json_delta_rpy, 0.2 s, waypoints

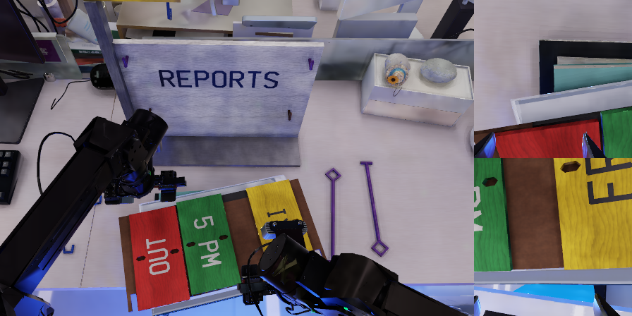R 167 -103 179, 35 24 -90, 5 -97 -23, 76. L 350 118 155, 9 -3 -100, -5 -100 3, 61. Camera 6 -6 899, 49 -7 -87, -10 -99 3

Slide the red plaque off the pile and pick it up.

{"right": {"position": {"x": -26.6, "y": 47.6, "z": -14.8}, "rotation": {"roll": -10.6, "pitch": 10.1, "yaw": 3.0}}, "left": {"position": {"x": 0.1, "y": 0.0, "z": 0.0}, "grip": 0.69}}
